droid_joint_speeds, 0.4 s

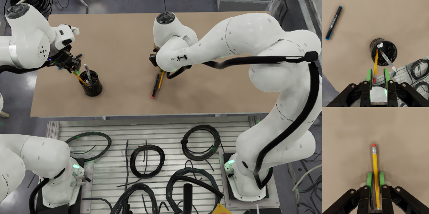R joints 3 16 36 -123 -15 136 65, 443 -56 13, 1 0 -100, -27 -96 0, 11. L joints -9 -40 -1 -153 -10 117 14, 341 313 174, 4 -16 -99, -34 -93 14, 24. Camera -227 -4 1049, 41 -3 -91, -3 -100 1

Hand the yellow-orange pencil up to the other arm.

[-0.01, -0.05, 0.02, 0.02, 0.04, -0.06, -0.03, 1.00, 0.01, -0.01, -0.01, 0.04, 0.01, -0.05, -0.01, 0.71]
